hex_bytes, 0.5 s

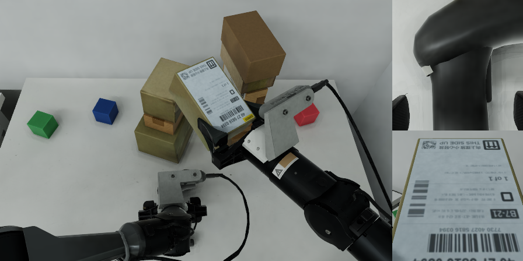R 56 429 313, -60 19 78, 80 9 59, 79. L -37 734 268, -7 86 51, 99 2 10, 79. Camera 779, 2 83 55, 100 -3 0

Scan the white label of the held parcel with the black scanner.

8008008008008008009907F97EF88A8048027F195B
